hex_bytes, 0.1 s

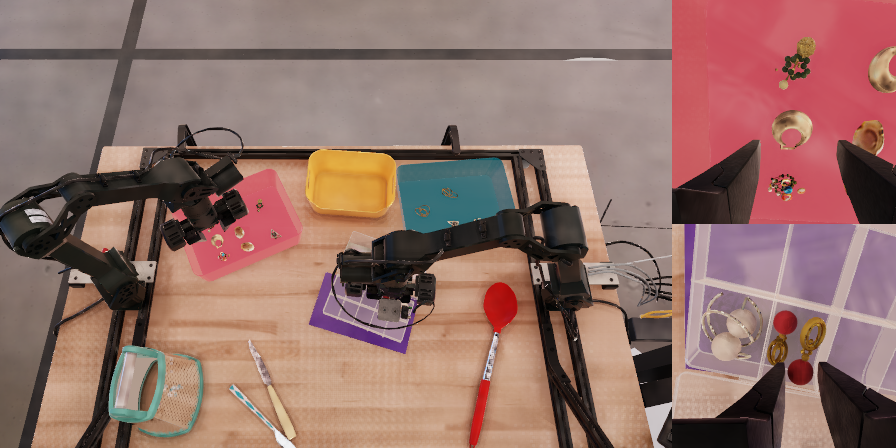R 108 1014 297, -1 100 0, -99 -1 12, 15. L -276 1005 435, 0 100 1, 87 -1 50, 40. Camera 1052, 0 91 41, 100 0 0

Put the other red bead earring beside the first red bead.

800800800800800800A828008008008008008007DE
